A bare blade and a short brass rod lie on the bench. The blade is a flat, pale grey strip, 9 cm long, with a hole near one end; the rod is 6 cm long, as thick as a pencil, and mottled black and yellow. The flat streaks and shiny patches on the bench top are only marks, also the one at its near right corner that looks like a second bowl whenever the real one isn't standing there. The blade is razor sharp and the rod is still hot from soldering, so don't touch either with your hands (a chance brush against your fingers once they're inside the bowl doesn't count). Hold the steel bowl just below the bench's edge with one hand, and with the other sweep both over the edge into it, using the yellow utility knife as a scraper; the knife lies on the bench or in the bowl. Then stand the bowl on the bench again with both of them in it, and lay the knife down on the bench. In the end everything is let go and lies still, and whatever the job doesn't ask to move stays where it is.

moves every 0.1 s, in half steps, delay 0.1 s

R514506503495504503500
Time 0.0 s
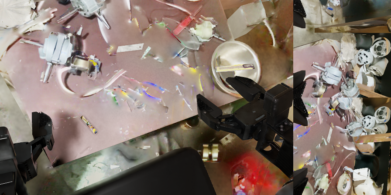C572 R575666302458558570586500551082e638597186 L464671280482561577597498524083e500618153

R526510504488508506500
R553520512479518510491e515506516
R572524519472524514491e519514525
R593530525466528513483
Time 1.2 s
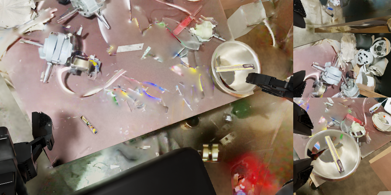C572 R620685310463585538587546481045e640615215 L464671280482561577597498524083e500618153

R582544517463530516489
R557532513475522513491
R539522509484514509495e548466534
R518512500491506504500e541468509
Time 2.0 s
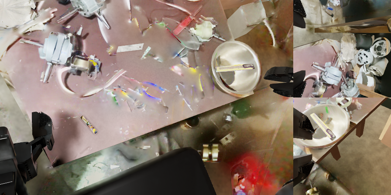C572 R636693314460588525575547454031e652611232 L464671280482561577597498524083e500618153

R488524506
R475546513
R466550515
R472546516e501500515
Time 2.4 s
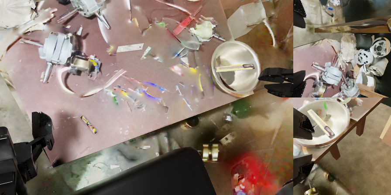C572 R634699315461589524576546454031e650612233 L464671280482561577597498524083e500618153

R483526511e510492509
R491522502
R491524502
R493516505
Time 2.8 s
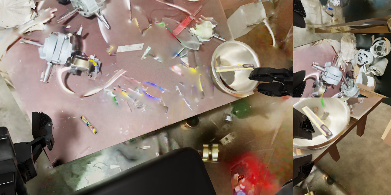C572 R630705316460589524575547454031e650612236 L464671280482561577597498524083e500618153

R495504505
R499500504502500500469
R499500504502500500469
R500500502500500500477
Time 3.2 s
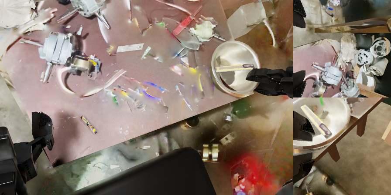C572 R629706317460588525575547454018e650612236 L464671280482561577597498524083e500618153

R502500500500500500489
R500500500500500500489
R500500500500500500489
R500486500
R500472500
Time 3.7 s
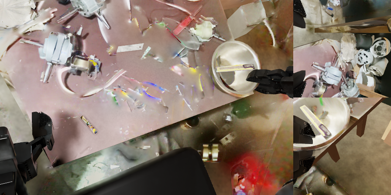C572 R630706317460588524575547454012e650612236 L464671280482561577597498524083e500618153

R499462504
R499462504
R500476502
R498490502e507492495
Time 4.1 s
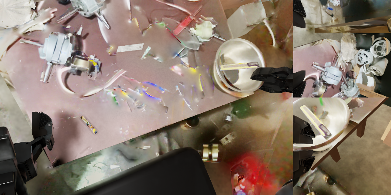C572 R630700317460589524575546454012e651612235 L464671280482561577597498524083e500618153

R498496502e507494497
R498496502
R497496503
R497496503
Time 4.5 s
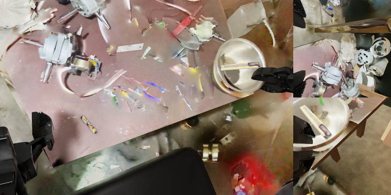C572 R630699317460589524575547454012e651611234 L464671280482561577597498524083e500618153

R497496503
hold
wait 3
R487500495
R474500488
